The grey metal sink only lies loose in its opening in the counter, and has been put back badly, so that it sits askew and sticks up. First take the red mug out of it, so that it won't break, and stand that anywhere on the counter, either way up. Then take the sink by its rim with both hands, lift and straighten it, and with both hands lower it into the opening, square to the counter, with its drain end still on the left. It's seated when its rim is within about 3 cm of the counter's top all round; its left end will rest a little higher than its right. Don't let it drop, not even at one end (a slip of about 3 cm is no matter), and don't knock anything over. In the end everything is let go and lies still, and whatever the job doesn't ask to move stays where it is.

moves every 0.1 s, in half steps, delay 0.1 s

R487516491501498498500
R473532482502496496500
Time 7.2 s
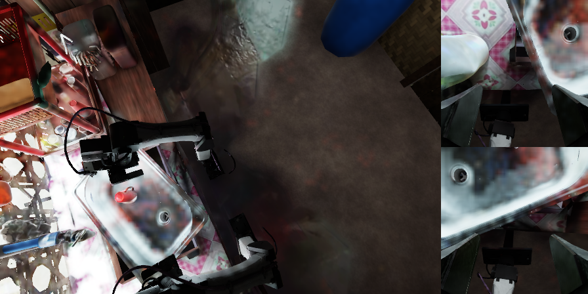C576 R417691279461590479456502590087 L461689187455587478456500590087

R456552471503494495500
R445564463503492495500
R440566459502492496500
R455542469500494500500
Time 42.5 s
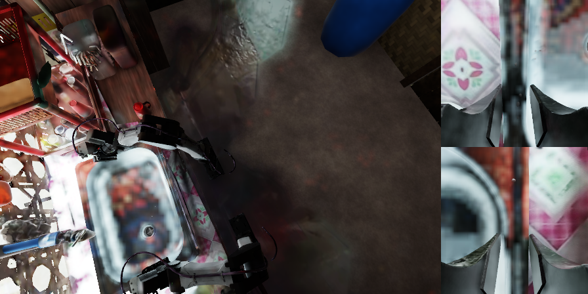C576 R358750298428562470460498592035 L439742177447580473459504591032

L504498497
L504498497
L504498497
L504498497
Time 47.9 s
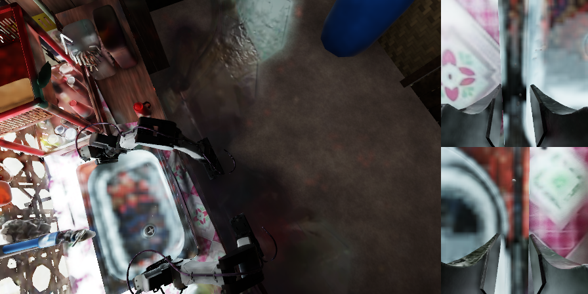C576 R356755296426560470459494591035 L438752176445579473459502591032

R498524499 L487514494496498504490
R500526500502498501490 L487518496
R499528502 L487520496
R500530504 L484522496
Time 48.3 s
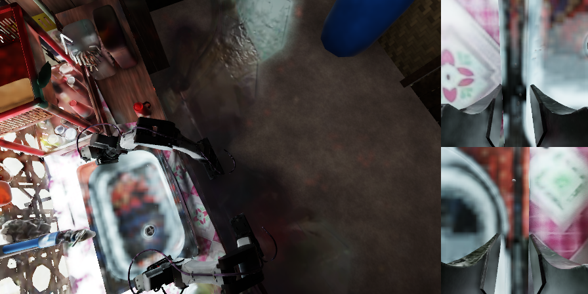C576 R356757296425559470459494591035 L439754176445579473458502591032

R498530508 L483522498
R502530510 L487524500497500501490
R504530509 L493524501498500499490
R505528507504500497490 L496524500497500496490
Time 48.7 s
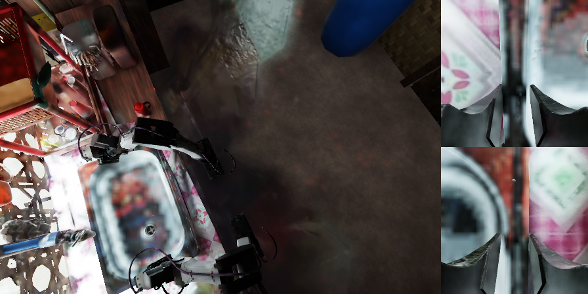C576 R356760297426560470459495591035 L438756177444579473459502591032

R506528505 L497526501
R504528504 L500528500498500495490
R507530504504500497490 L502530501498500495490
R507528504 L503528499498500495490
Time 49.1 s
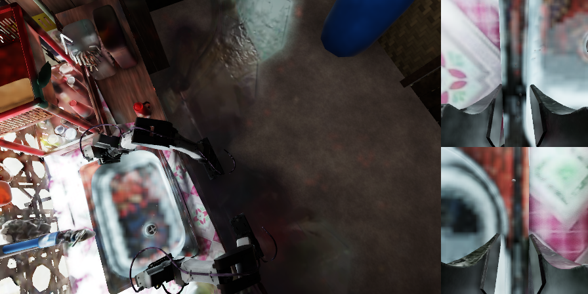C576 R356762297426560470459495591035 L438758177445579474459502591032

R505522503 L503524499498500495490
R505518503 L500520500
R504516502 L498518499
R504516502 L498518499
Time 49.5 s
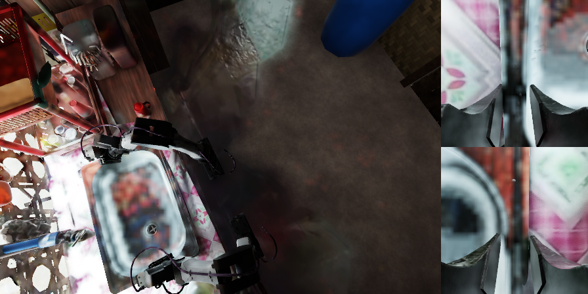C576 R357763297427561470459496591035 L439758177445580474459502591032

R504516502 L498518499
R506514501 L501514498
R506514501 L501514498
R507514499 L501514498
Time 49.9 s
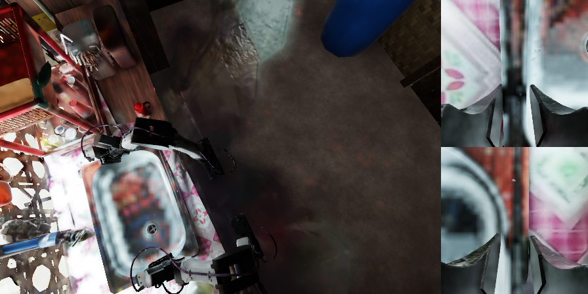C576 R356763297426560470459495591035 L438759177445580474458501591032

R507514499 L503512499
R508514497 L504508497
R508512497501500494490 L504504497
R508512497501500494490 L505504498
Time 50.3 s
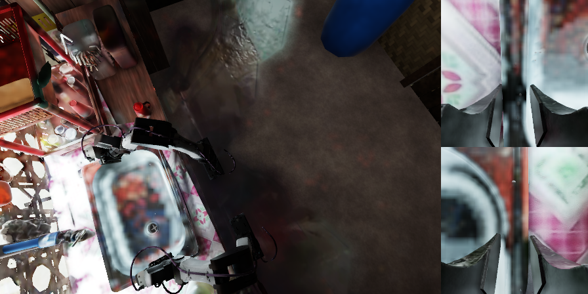C576 R356764298425560470459494591035 L438760178446580474458501591032

R508512497501500494490 L505502498
R507512499501500494490 L505502498
R507512499501500494490 L504502497
R508512502501500494490 L504502497
R508512502501500494490 L505502498
R508512502501500494490 L504502497
R506512501 L504502497
R506512501 L505502498
R506510501 L504502497
R506510501 L504502497
R506510501 L504502497
R506510501 L505502498
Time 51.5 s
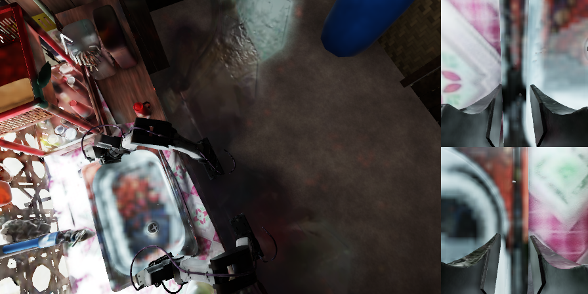C576 R356764298425560470459493591035 L438760178446580473458502591032

R507510499 L504500497
R509510500 L505500498
R508510502 L505500498
R510508498500502496514 L505500498499502497516
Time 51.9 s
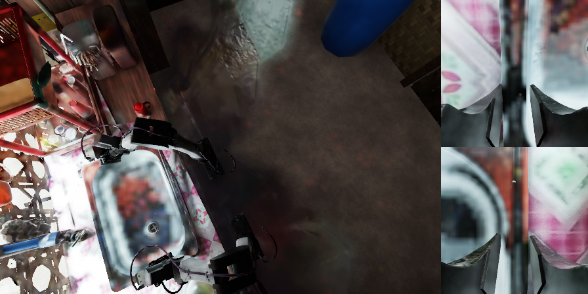C576 R356764298426560470459494591035 L438760178446580473458502591032

R510506494500500496510 L505498498499502497516
R509506496500500496509 L505498498499500497514
R510506498 L500500509508496502500
R510504498496502496500 L501500512513494502500
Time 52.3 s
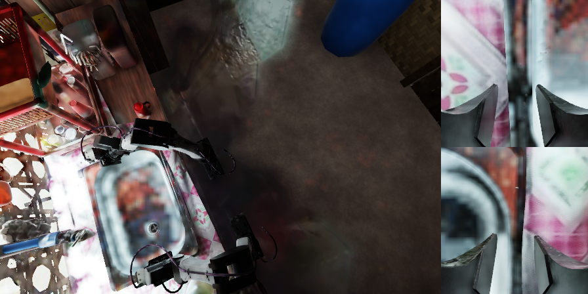C576 R356764297426560471458492590044 L438760176447579471462508592047

R510504498496502496500 L501500512513494502500
R512494499496502496500 L503490513513494502500
R514484498496502496500 L505480512510496503500
R520464501496502496500 L509460513510498503500
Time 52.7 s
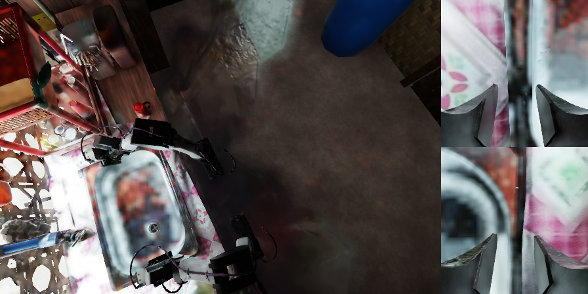C576 R356764297426560471458492590044 L439760177448580471461508592047

R524442501496502496500 L510438516509498504500
R536416504495502497500 L518414522508498506500
R541392503495500502500 L526402529507498508500
R556378504494500504500 L544398542506498505500
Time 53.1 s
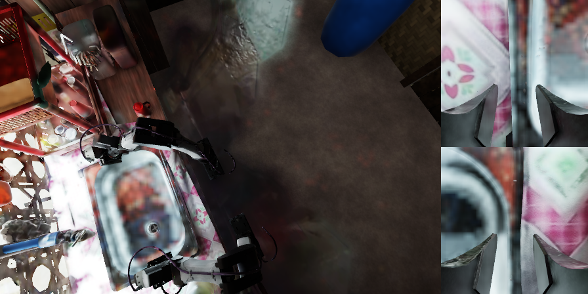C576 R358762298428563473459492591044 L440754177448581471460507592047

R574382504493498501500 L557402551508500502500
R590396503493498496500 L563404563507500499500
R600410501491496491500 L566406564508500497500
R605418496491494491500 L572408563508498497500
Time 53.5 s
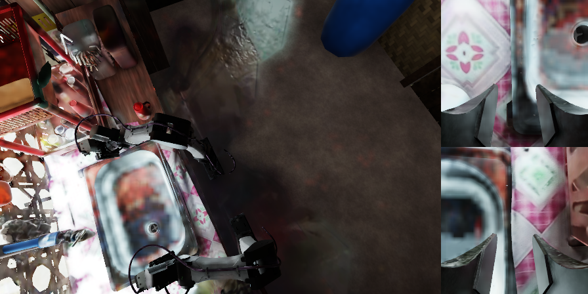C576 R365739302423559476462488592044 L446736182446579470460507591047

R606420493489492490500 L575410560508498497500
R583450486489490490500 L559440543509498496500
R560480478487490489500 L541472529509498496500
R538502472487490491500 L527500518507496495500
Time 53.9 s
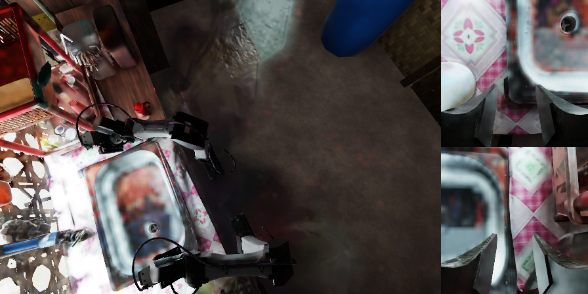C576 R374727305423559478464487592044 L453723189444578471461506592047

R529502474487490494500 L519506516506498496500
R521496475487492498500 L510502516507500499500
R521494475487492498500 L508500515508500502500
R518492478489492499500 L504500513505500503500
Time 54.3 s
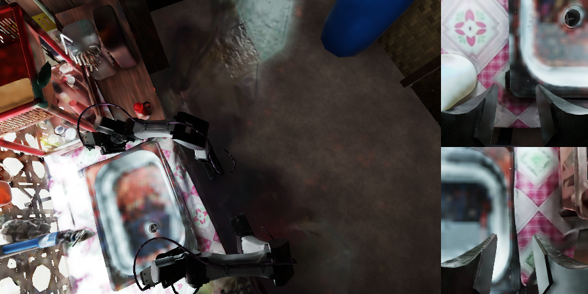C576 R377728304426562476462490592044 L456723189448580470459507591047

R515492483491494500500 L503498513505502503500
R510494489493498501500 L501500512
R504500496 L501504507
L502506505
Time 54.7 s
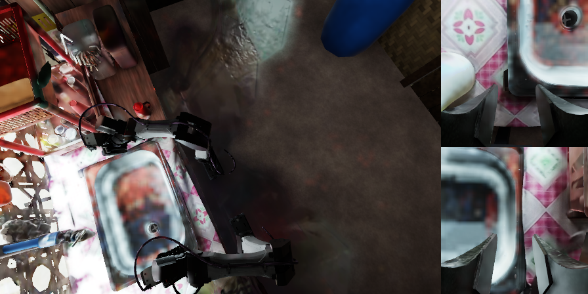C576 R379727302426561471458493591044 L456722190447579471458505591047

L502506505
L501506503
L502506501
L502504501
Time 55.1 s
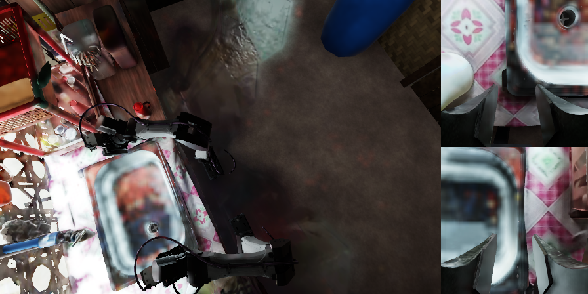C576 R379727302427561470459495591044 L456722191447580472459504591047

hold
hold
hold
hold
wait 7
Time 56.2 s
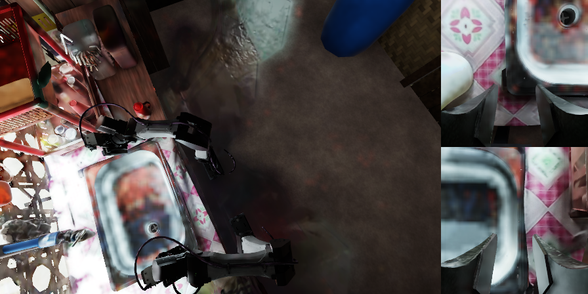C576 R379727302426561471459495591044 L456722191447580472459504591047

hold
hold
hold
hold
